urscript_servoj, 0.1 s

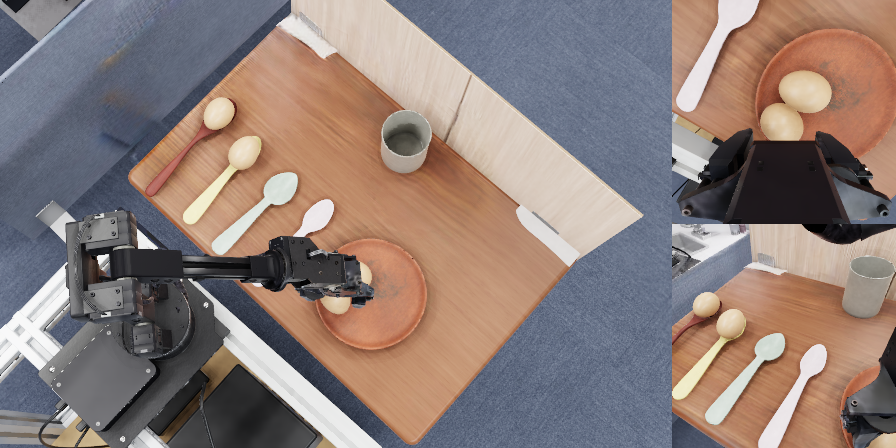R joints -40 -2 40 3 51 -77, 182 -153 67, 0 -2 -100, 57 -82 1, 50. Camera 51 -298 1210, 17 18 -97, 67 -74 -2
servoj([-0.7020, -0.0384, 0.7058, 0.0526, 0.8872, -1.3425])
rq_move(2)

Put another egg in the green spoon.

servoj([-0.6991, 0.0057, 0.7283, 0.0575, 0.8427, -1.3499])
rq_move(0)
